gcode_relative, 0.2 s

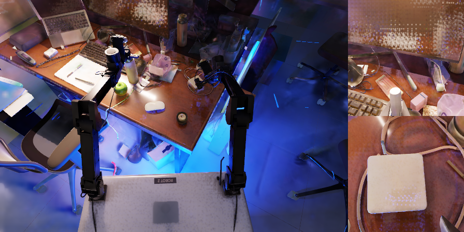R 573 -230 74, 53 30 -80, 48 -88 -1, 84. L 672 185 248, 98 -17 -9, -17 -99 0, 8. Camera -177 -33 886, 54 -2 -84, -4 -100 0

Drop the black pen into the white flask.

T2 G91 G1 X-0.4 Y-0.2 Z-5.5 A0.0 B0.0 C0.0 S0.0
